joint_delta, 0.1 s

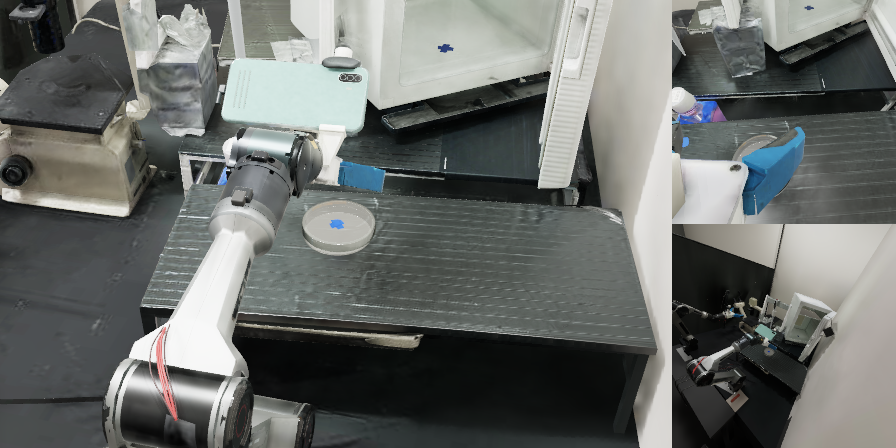R joints -3 46 -49 1 40 136, 316 -7 74, 84 -8 -54, -8 -100 2, 131. Camera -564 -175 696, 78 13 -62, 17 -99 0

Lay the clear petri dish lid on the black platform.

R483488436504632499497
